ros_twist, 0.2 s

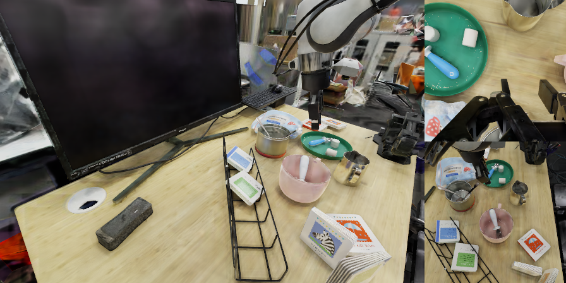R 521 -141 153, -28 -7 -96, -22 98 0, 40. Camera 372 522 439, 57 -63 -53, -73 -68 3

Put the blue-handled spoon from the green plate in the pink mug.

twist: {linear: {x: 0.017, y: -0.076, z: -0.015}, angular: {x: -0.04, y: 0.15, z: 0.73}}
gripper: {position: 0.040}
